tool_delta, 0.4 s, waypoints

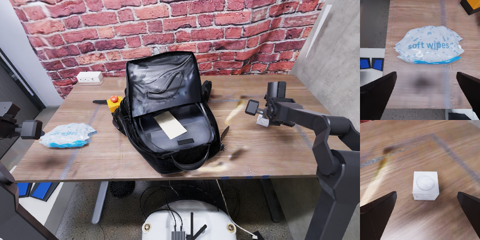R 385 526 545, 35 67 66, 89 0 -46, 86. L -543 463 385, -1 85 52, 100 0 1, 86. Camera 625, -1 72 70, 100 1 0

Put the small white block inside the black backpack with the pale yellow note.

R496502513498500502501 L500500500500500500500
